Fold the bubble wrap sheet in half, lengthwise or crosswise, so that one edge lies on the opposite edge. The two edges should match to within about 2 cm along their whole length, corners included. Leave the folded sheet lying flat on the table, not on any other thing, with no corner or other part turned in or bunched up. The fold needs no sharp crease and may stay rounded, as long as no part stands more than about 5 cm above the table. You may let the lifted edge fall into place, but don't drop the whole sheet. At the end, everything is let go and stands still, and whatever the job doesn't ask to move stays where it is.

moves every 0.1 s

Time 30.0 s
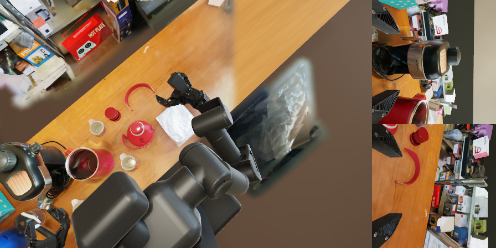C580 R474734335434560545555498583108e553719240 L363730207457524587590502544108e459685108

Re502499501
R501502500501499497500e508496504
R504504500502498493500e516491509
R504506497503496491500e524485513
R504508495504494489500e530479516
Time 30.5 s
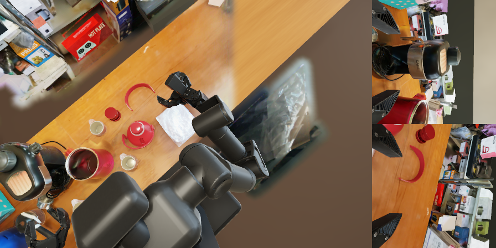C580 R476736335438564546552490585108e559715244 L363730207457524587590502544108e459685108

R506512493505493486500e534474520
R505514490505491484500e535468526
R504517485505489483500e534462532
R506519481505488482500e532457536
R507523476504487481500e526453541
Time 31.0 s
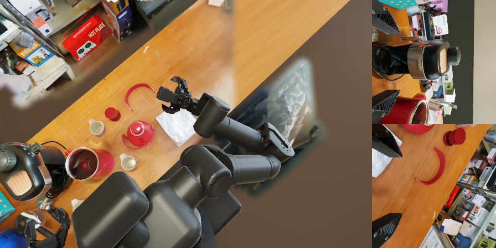C580 R478743330451575544532469589108e575697259 L363730207457524587590502544108e459685108

R508525472504485480500e519451546
R511526467503484479500e511450549
R514527462502483480500e502450550
R516525460502481481500e494452550
R519525457501481481500e485456550
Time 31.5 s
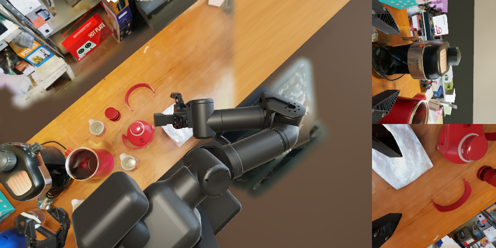C580 R485755313467587538493458590108e577672284 L363730207457524587590502544108e459685108

R521523456501481482500e476462549
R523519458501480483500e470468546
R525516459500481485500e467473541
R524511464499482487500e464478536
R523510464498482488500e463487531
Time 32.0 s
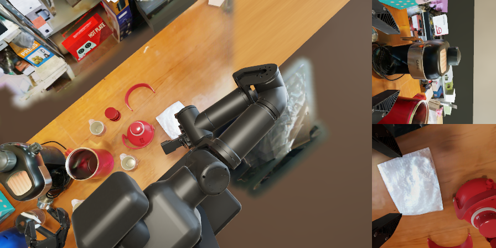C580 R496763293480593531454464581108e562658305 L363730207457524587590502544108e459685108

R522505471500484489500e465493526
R518504474499487491500e468499520
R514503477498489494500e474499515
R511501485499491495500e480498510
R507500491499495497500e488500506
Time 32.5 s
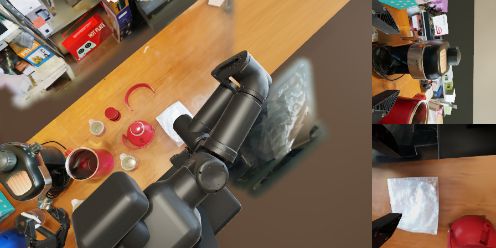C580 R504764283486595527435471570108e548656314 L363730207457524587590502544108e459685108

R502500496e495500502
hold
hold
hold
hold
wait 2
